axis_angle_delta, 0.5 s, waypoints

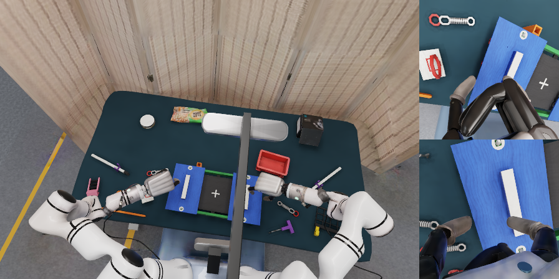R 332 -175 133, -9 14 -99, 31 94 11, 43, tips 14 91 126, 5 130 152, -8 77 94, -25 82 78, -43 75 77. L 345 214 150, 20 -19 -96, 29 -93 24, 43, tips 22 90 124, 44 127 144, 34 76 79, 51 74 70, 61 80 51. Camera 14 26 1205, 46 3 -89, 10 -99 2

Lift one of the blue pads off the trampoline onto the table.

right position: 0.2 4.8 -1.9; rotation: -0.34 0.22 0.91 15.7; gripper: 4.2
left position: 0.2 -5.7 -2.8; rotation: 0.59 -0.23 -0.77 21.8; gripper: 4.2
